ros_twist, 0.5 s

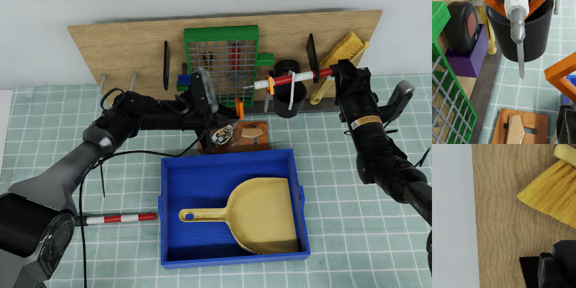R 482 -245 240, 99 13 -9, -9 -1 -100, 24. L 406 -16 193, 25 -83 -50, -97 -22 -12, 5. Camera 12 -9 858, 45 3 -89, 0 -100 -4

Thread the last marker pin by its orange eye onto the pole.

right_twist: {linear: {x: 0.000, y: 0.000, z: 0.000}, angular: {x: 0.00, y: 0.00, z: 0.00}}
right_gripper: {position: 0.000}
left_twist: {linear: {x: 0.036, y: 0.008, z: 0.005}, angular: {x: -0.02, y: 0.03, z: 0.07}}
left_gripper: {position: 0.000}
